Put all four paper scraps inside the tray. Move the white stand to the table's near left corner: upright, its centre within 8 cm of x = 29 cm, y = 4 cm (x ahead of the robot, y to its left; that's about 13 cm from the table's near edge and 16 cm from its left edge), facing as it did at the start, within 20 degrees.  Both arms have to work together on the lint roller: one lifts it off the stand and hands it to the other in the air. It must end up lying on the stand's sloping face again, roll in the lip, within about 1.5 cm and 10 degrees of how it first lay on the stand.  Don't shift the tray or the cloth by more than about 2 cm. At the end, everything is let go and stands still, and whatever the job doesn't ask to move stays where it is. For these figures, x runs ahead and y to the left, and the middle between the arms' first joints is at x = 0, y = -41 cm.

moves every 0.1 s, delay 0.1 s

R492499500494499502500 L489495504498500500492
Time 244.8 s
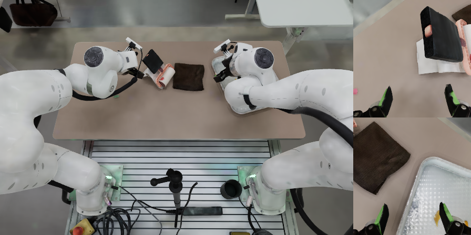C566 R562717411479585549576483562087e613606291 L456717413517585550585512449088e411607289

R483498501487497503500 L478490508496500500492
R471495504488495505500 L474485514489500500480
R467494507492496507500 L479484515484500500487
R466498503496496507500 L487484521482501500476
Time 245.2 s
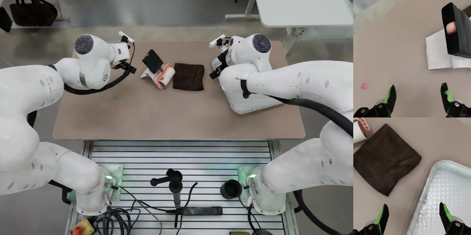C566 R556715412474589537575494566087e614606294 L448714416517588544586509449077e408607288

R466496504497495507500 L491487523482501500485
R467495505498496507500 L498490522481500499487
R467497505499496507500 L501489523480500499495
R466497505500496507500 L506489526481501500500
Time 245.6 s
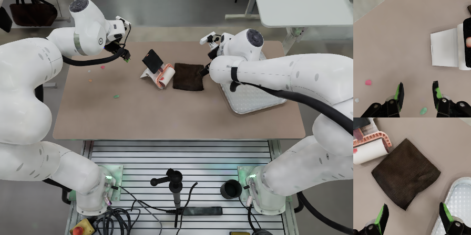C566 R540714413462587531570506571087e610607301 L444708425517597515586493449052e412609304

R466496505501496508500 L510490529482500500500
R466496506501496508500 L516493529486500500500
R467496506502496507500 L520495527490500500500
R466496506503496507500 L513497515496500500500
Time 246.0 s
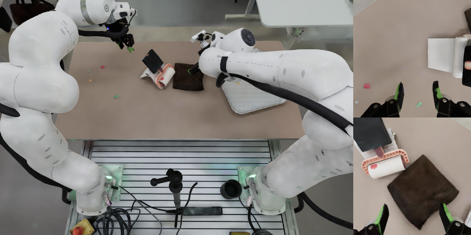C566 R526713414451582529565512575087e605608306 L449706436517598492586482452052e420615324

R466497506503497507500 L504498505
R466497506503497507500 L498498498
R466497507504497507500 L499498499
R466497506505496507500
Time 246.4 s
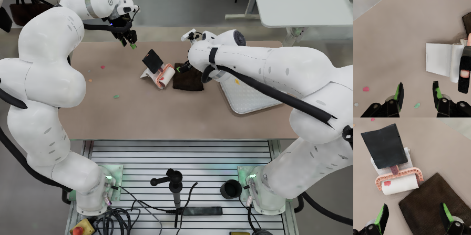C566 R512711416442576529560515579087e599610310 L451705438517598490586481453052e422618329

R466498506505496507500
R466498507505497506500
R466498508506497506500
R479499504504498504500
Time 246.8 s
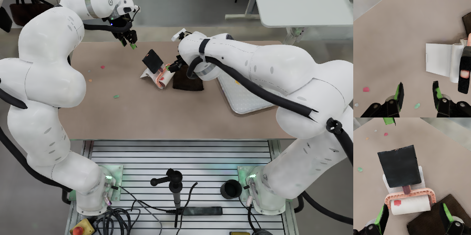C566 R498711418434568531554515583087e592612315 L451705438517598490586481452052e422618329

R483500505505499503500
R483498505506498503500
R478499505506498504500
R487502504504499502500
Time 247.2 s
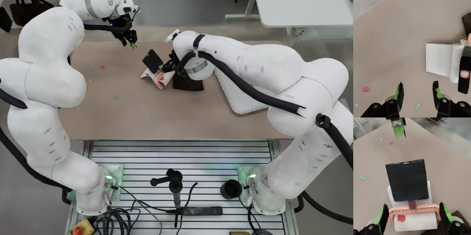C566 R490710420429563533550511586087e588615318 L451705438517598490586481452052e422618329

R492500504504500502500
R491500503505500501500
R490502504505500501500
R491503504505499501500
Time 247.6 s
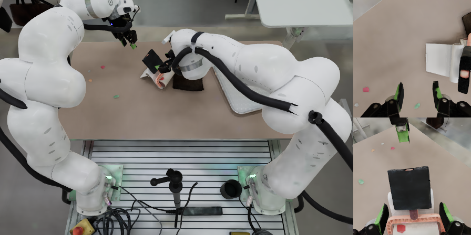C566 R486711421428559536549507587087e585616320 L451705438517598490586481452052e422618329

R492500503504499501500
R493500503504500501500
R492501502504500501500
R494501502503500501500
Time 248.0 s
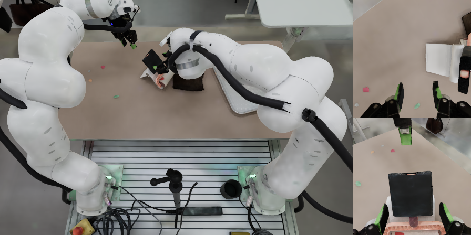C566 R483712422427556539548503588087e583618321 L451705438517598490586481452052e422618329

R497500502
R499498501
hold
hold
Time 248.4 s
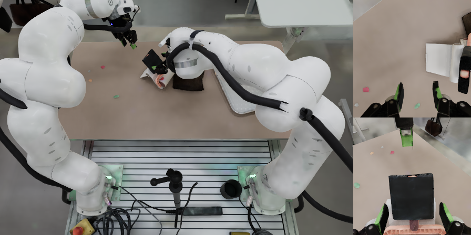C566 R482712422426555540548501588087e582619322 L451705438517598490586481452052e422617328

R493503502
R486507504
R488508504
R492507505
R494503505
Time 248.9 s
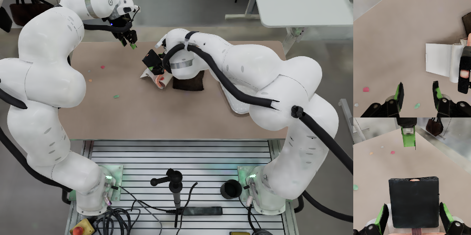C566 R478715423426555539548501588087e579621324 L451705438517598490586481452052e422617328

R492505506
R494505503
R495502502
R495501503
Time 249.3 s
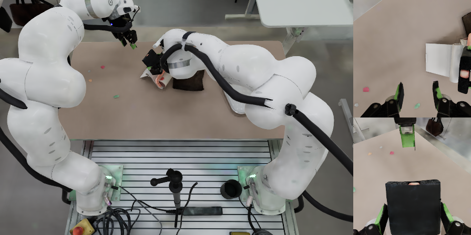C566 R476716425426555539548501588087e577623326 L451705438517598490586481452052e422617328

R494504504
R494506504
R494504503
R497501502
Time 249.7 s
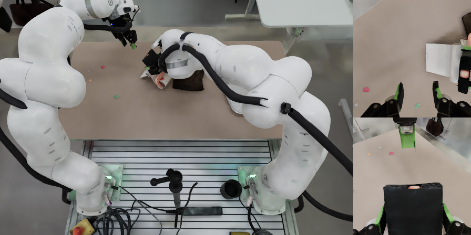C566 R474718426426555539548501588087e576624327 L451705438517598490586481452052e422617328

R499500501501501500460
R500500500501501500460
R500500500500500500460
R500500500500500500460
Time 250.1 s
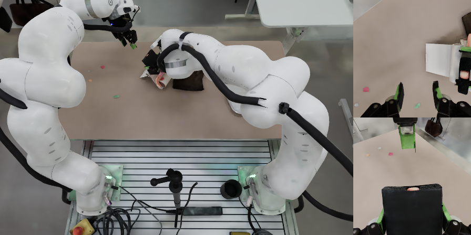C566 R473718426426554540548501588083e575625327 L451705438517598490586481452052e422617328

R500500501500500500460
hold
hold
hold
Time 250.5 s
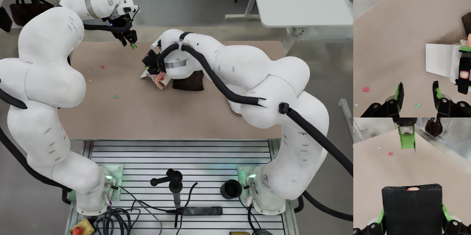C566 R473718426426555540548501587083e575625327 L451705438517598490586481452052e422617328

R503488499
R506476497
R515471491499500499490
R521476486
R527488484498500497490 L510501494498500496500
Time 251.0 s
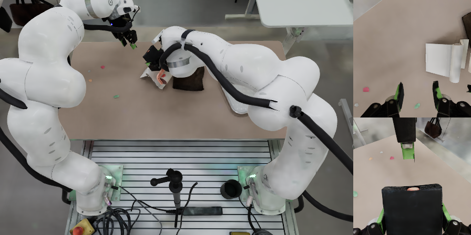C566 R477709425427555540548500587083e579621323 L451705438517598490586481452052e422617328

R529492484498500497490 L520501489496500492500
R530496482498500496490 L525501486494500490500
R530497482498500496490 L524501486494500490500
R530498483498500497490 L524504486494501491500
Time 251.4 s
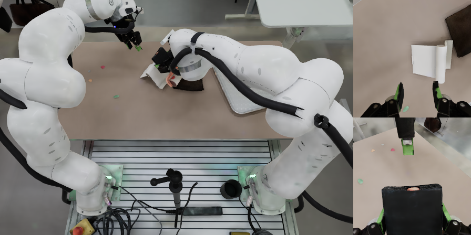C566 R488706419430559539549500587083e588614316 L459705434528595485583468454052e422617328

R529499483498500497490 L525507487495500492500
R517499489 L515505493497500495500
R515498490499500498490 L510506495498500496500
R516499491 L510508495499500497500
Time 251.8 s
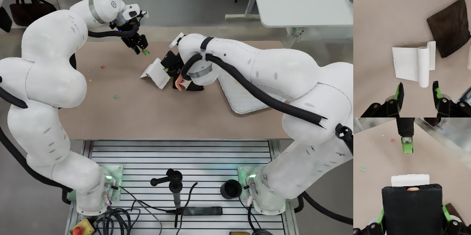C566 R497706414432562538549500587083e594611311 L467707429536591479579458456052e422618329

R520499489499500498490 L513511493498500497500
R513497492 L509508497
R504499497 L505507498
L505507499
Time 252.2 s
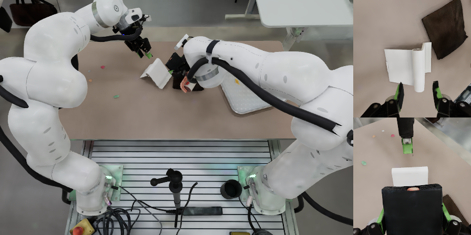C566 R503706411433564538549500587083e598609308 L471711427540589477578454457052e423618329

L506508498
L504507499500500499500
L503507499
L503507499
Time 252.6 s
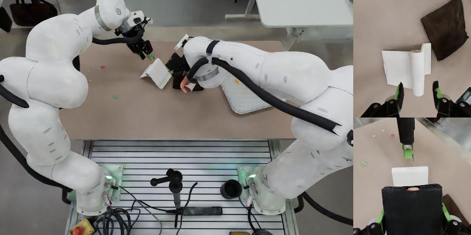C566 R503706411433564538549500587083e598609308 L473714426540589477578454457052e423618329

L504506499
L504504499
L502502500
hold
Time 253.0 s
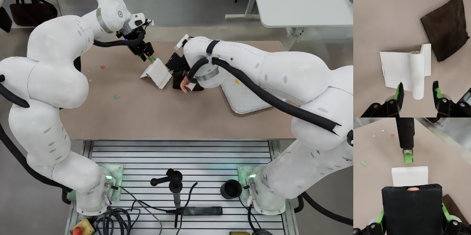C566 R503706411433564537549500587083e598609308 L474715425541589477577454457052e423618329

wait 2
L504508499
L507514497
L507516496
L505511497
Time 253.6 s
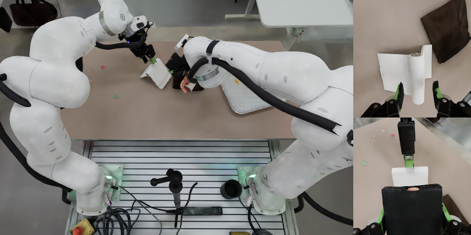C566 R503706411433564537549500587083e598609308 L475718425540589477578454457052e424619330

L503507498
L504507498
L504507498
L503507498
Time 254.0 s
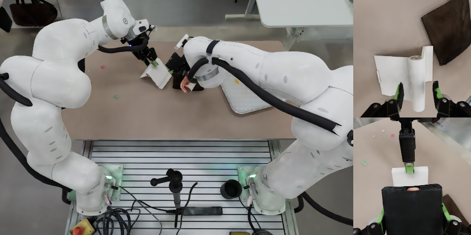C566 R503706411433564537549500587083e598609308 L477722423540589477578454457052e425619330

L503507498
L503506498
L502503499500501499460
L501501500500501499460
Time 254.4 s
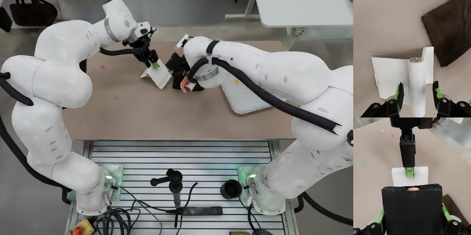C566 R503706411433564537549500587083e598609308 L478725423541589477577453457051e425619331

L500500500499500500460
L500500499499500500460
L500499500500500500469
L500500500500500500474
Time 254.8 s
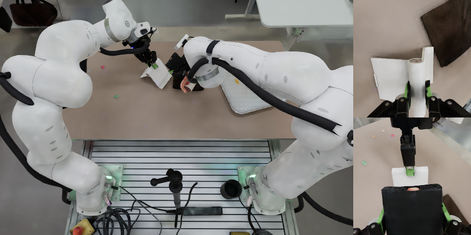C566 R503706411433564537549500587083e598609308 L478725423541588477577453457026e425619331

L500500500500500500474
L500500500500500500474
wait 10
L498487498
L495474496
L485471488
L476480483
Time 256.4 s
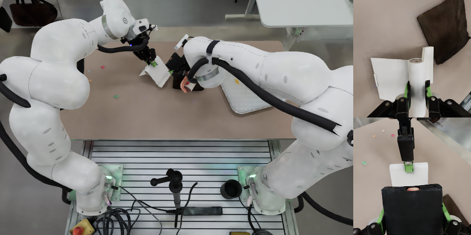C566 R503706411433564537549500587083e598609308 L477719422541588477577453457026e424618328

L472495479
L472499478
R492500497499500499490 L471500477
R484501495499499499490 L471500478
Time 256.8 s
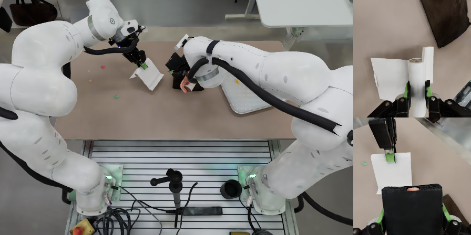C566 R503706410433564537549500587083e598609308 L466715414541588477577453457026e419613320

R479502494500498498490 L471500479
R480503497 L472500479
R481502497499499499490 L472500479
R481501496499498499490 L472500478
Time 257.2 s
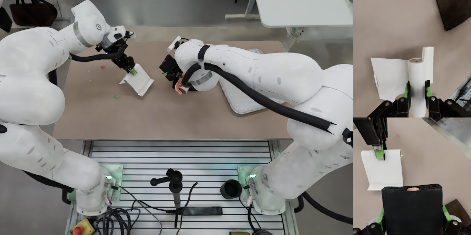C566 R496706408433566535546500589083e595610309 L454715405541588477577453457026e414610311

R481502496 L472500478
R480503496500498499490 L471500478
R480502496 L471499478
R481502497499499499490 L471499478
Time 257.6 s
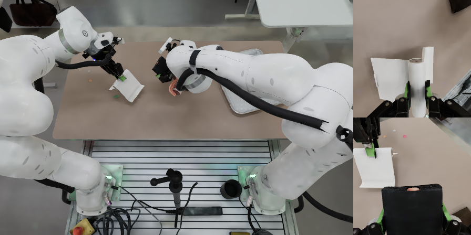C566 R488707405433567533544500590083e592611310 L442715397541588477577453457026e410608303

R481502496500499499490 L472499477
R480503496500498499490 L472500477
R480503496500498499490 L472500478
R480502497499498498490 L472500478
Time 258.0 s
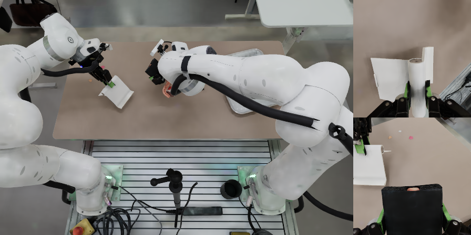C566 R481707403433568531542500591083e589612311 L431715389541588477577453457026e407607295

R480501496 L472499478
R480502495499499499490 L472499478
R481502497500498499490 L472499478
R481503497 L472500478
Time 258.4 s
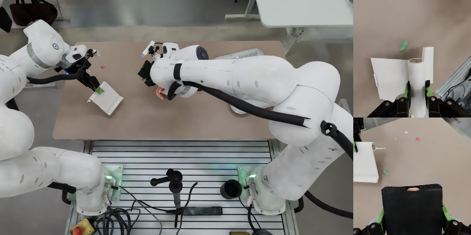C566 R473708400434569528539500592083e585614313 L419715380541588477577453457026e404608287

R480502496500499499490 L472500478
R480502496500498499490 L472500478
R481502497 L474505479
R483503498499499499490 L477509481
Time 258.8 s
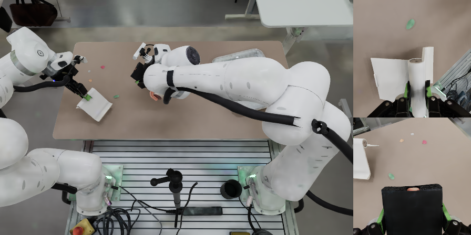C566 R464708398434570526536500593083e581616314 L406716371541588477577453457026e403608280

R488502498 L486508488
R490501498500499499490 L493511495
R491501499 L497515497
R489502499499499499490 L497518497
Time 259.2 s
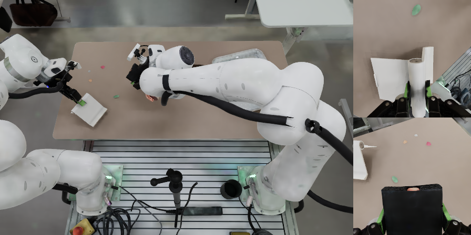C566 R460709397434571525535500594083e579618315 L400720366541588477577453457026e402609278

R491502500 L497514498
R494501501 L498508499
R494501499 L499504499
R492502498500499500490
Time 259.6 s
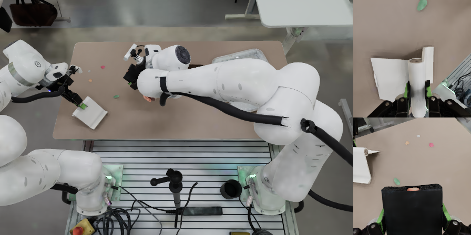C566 R457709396434572524535500594083e577618315 L399725366541588477577453457026e402608280

R491502499
R492502500500499499490
R492502499
R494501500
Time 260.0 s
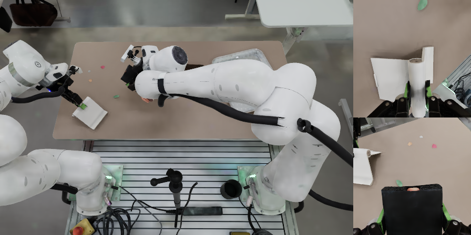C566 R454709395435572523533500594083e576619315 L399725366541588477577453457026e402608280

R496501501
R498501501
R499501501
R499501501
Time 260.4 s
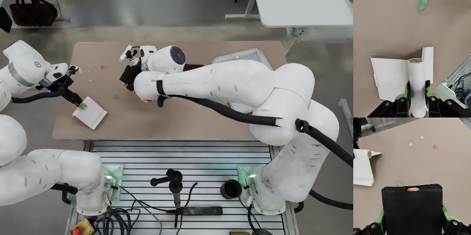C566 R453709395435572523533500594083e575620315 L399725366541588477577453457026e402608280

R499502501
R498501500
hold
hold
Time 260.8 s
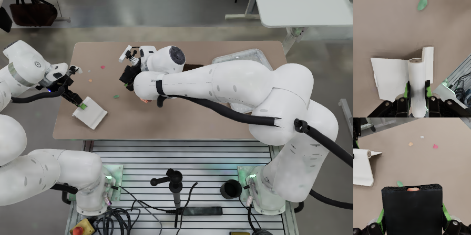C566 R453709395435572523533500594083e575620315 L399725366541588477577453457026e402608280

hold
hold
L500500500500500500524
L499499500500500500524
L499499500500500500524
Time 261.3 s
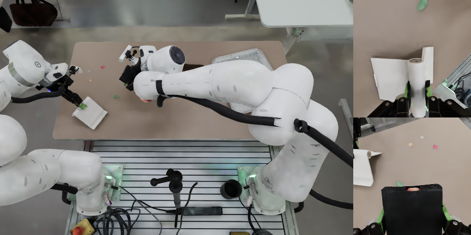C566 R453709395435572523533500594083e575620315 L399725366541588477577453457030e402608280

L499499500500500500516
L497491505500500500508
L495481510
L501476518498499497500
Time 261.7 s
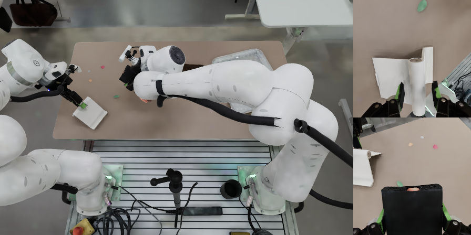C566 R453709395435572523533500594083e575620315 L399722367541588477577453457050e402608281

L510479522497498495500
L515483525496497493500
L516482524496497493500
L517481522496497492500
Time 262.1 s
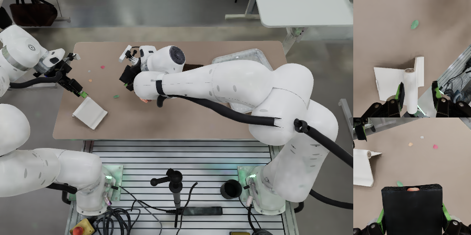C566 R453709395435572523533500594083e575620315 L403713375549584475574446461050e402608288

L519482522497497492500
L521483521497497492500
L521483520496496493500
L522484520496496493500
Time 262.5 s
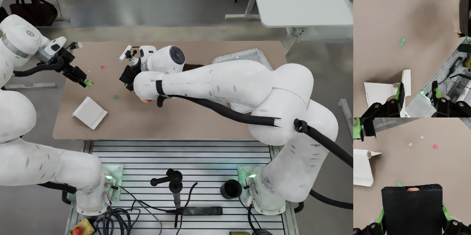C566 R453709395435572523533500594083e575620315 L411705384559577474569436467050e403608296

L523486520496497492500
L524487519497497492500
L525487518497497493500
L528488516497497494500
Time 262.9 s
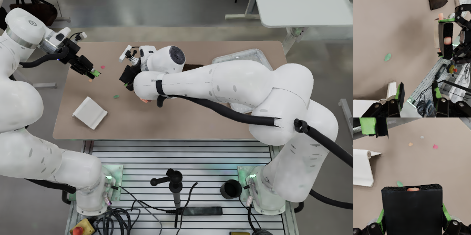C566 R453709395435572523533500594083e575620315 L421699391568568473563427474050e404609304

L529490514497498494500
L516496509498499496500
L514497507498499497500
L517496506499498497500
